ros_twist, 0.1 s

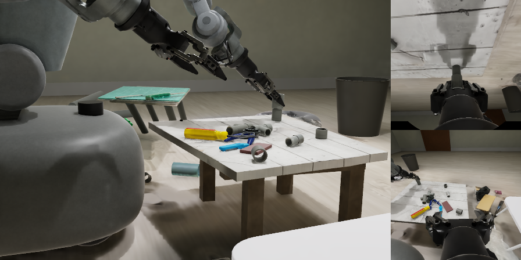R 295 -337 389, 78 22 -59, 25 -97 -3, 97. L 634 98 272, 71 0 -70, 0 100 -1, 33. Camera 46 -1171 459, 25 95 -19, 97 -26 0

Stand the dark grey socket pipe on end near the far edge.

right_twist: {linear: {x: 0.000, y: 0.000, z: 0.000}, angular: {x: 0.00, y: 0.00, z: 0.00}}
right_gripper: {position: 0.097}
left_twist: {linear: {x: 0.007, y: -0.008, z: 0.030}, angular: {x: -0.02, y: -0.07, z: 0.00}}
left_gripper: {position: 0.056}
